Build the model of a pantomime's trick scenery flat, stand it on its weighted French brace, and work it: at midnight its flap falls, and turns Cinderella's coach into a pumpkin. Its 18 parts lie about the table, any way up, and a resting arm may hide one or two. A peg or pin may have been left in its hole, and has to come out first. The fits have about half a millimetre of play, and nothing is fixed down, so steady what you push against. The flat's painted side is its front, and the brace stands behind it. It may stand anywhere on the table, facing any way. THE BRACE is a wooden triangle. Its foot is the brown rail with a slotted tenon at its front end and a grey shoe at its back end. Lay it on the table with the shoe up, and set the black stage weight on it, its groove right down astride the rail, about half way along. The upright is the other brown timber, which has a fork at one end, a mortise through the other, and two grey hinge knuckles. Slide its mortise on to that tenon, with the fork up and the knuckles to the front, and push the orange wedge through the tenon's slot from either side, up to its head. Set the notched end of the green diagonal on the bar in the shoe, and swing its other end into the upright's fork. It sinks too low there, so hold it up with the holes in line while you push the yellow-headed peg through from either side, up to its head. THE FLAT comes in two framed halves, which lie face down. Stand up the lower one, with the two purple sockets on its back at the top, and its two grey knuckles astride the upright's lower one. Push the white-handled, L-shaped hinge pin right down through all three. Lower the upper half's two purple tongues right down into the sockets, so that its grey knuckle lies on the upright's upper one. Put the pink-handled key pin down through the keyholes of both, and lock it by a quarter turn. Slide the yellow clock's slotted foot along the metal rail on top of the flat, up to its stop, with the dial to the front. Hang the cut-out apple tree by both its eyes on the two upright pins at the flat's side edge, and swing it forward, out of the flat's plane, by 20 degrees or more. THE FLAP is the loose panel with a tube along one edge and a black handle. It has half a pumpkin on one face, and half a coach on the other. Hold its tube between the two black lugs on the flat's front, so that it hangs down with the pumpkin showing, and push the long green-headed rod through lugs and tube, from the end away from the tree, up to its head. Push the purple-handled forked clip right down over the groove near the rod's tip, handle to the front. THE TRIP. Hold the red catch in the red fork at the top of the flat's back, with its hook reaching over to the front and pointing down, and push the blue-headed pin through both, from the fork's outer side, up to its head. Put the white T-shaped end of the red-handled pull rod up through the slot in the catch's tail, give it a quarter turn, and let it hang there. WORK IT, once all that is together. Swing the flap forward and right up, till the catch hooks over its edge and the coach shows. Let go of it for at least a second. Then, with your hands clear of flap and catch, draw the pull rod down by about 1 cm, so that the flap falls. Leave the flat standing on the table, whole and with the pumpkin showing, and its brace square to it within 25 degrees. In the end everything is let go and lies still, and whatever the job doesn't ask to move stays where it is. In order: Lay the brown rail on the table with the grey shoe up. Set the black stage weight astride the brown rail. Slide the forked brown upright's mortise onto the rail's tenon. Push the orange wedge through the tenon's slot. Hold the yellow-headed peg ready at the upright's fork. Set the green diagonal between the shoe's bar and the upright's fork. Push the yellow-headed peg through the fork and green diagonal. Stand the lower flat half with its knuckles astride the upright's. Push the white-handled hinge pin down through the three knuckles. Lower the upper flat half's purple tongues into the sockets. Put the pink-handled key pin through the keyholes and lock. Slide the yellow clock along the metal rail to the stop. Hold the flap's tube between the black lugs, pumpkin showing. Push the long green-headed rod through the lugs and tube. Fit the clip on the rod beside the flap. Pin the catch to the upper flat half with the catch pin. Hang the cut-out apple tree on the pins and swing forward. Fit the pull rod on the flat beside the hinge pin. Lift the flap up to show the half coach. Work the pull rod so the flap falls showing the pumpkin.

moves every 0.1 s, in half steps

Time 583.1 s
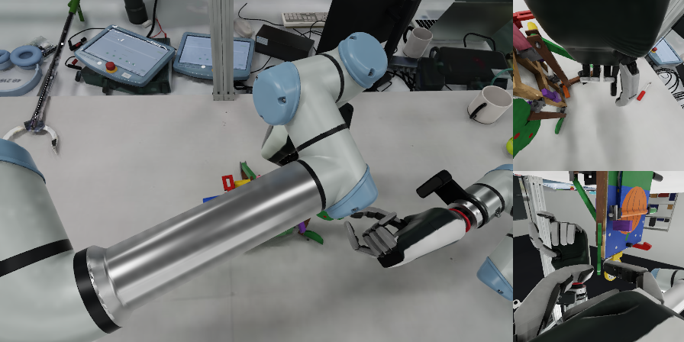C558 R554652321413501549451501413010 L538661374566575508425565511024

R539470527491504496483 L455428590504500456500
R530458575476508486500 L456466568504502439500
R524454604468508478500 L460500542501504433500
R513482624448512468500 L451512501497508432500
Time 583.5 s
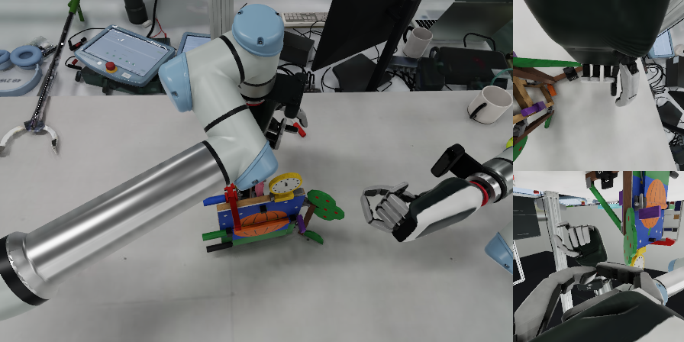C558 R559646335416517551447492416000 L531655384589545508454588514024

R505514622439512462500 L440500482496510436500
R493556603430514455500 L441496472495510448500
R486572587430514455500 L448506476495508460500
R476590560428514455500 L462510485496506474500
